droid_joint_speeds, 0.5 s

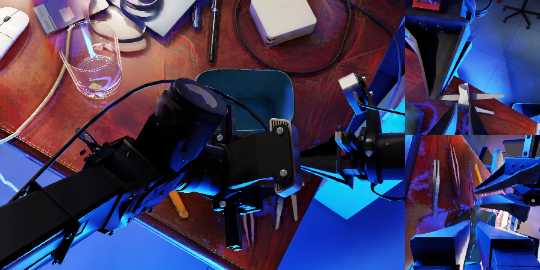R joints 0 109 66 -31 -60 12, 365 -147 72, 11 87 -48, 0 49 87, 6. L joints -40 121 81 -5 36 33, 335 -120 71, 4 -82 -56, -100 -3 -2, 12. Camera 159 -5 689, 36 -3 -93, 1 -100 4

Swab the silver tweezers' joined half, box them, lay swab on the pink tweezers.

[0.00, 0.05, 0.07, -0.03, 0.00, -0.01, 0.99, -0.09, -0.07, -0.21, 0.20, -0.06, -0.09, 0.91]
